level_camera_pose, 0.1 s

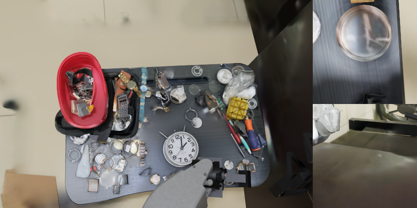R 400 584 83, -10 37 92, -5 -93 37, 89. L 246 788 16, 34 94 -2, -6 0 -100, 23. Camera 806, 10 95 29, 99 -10 0
R600646271490537592495407537089 L561697254534594498494500400023

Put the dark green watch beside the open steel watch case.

L561697254534594498494500400038
